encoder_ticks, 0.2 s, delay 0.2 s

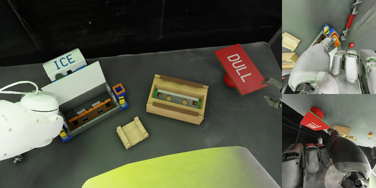R joints -23 -73 90 89 -123 -41 17, 428 -414 137, 64 22 -74, -73 -14 -67, 37, tips -49 -71 200, -47 -117 200, -25 -78 96, -5 -80 91, 14 -87 81. L joints 131 -26 -77 105 -48 -6 -38, 454 292 115, -12 29 -95, 94 35 -1, 13, tips -43 83 193, -43 105 193, -26 76 99, -5 79 94, 13 84 83. Camera 167 43 784, 44 -7 -90, -16 -99 0
1786,1220,3074,3065,645,1580,2238,37,-49,-71,200,-47,-117,200,-25,-78,96,-5,-80,91,14,-87,81,3543,1749,1167,3241,1505,1977,1615,13,-43,83,193,-43,105,193,-26,76,99,-5,79,94,13,84,83

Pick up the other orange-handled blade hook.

1786,1220,3074,3065,645,1580,2238,38,-49,-71,200,-47,-117,200,-25,-78,96,-5,-80,91,14,-87,81,3546,1764,1155,3241,1518,1966,1623,35,-47,75,196,-46,113,196,-26,76,99,-5,79,94,13,84,83
